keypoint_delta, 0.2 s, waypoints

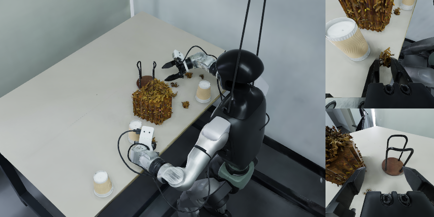R 17 1045 1190, -92 37 -13, -13 3 99, 82. L -40 1100 831, 22 61 76, 97 -3 -26, 21. Camera 1145, 0 73 68, 100 0 0

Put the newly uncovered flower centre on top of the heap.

R500500500500500500500500500 L499494502494495505503494502
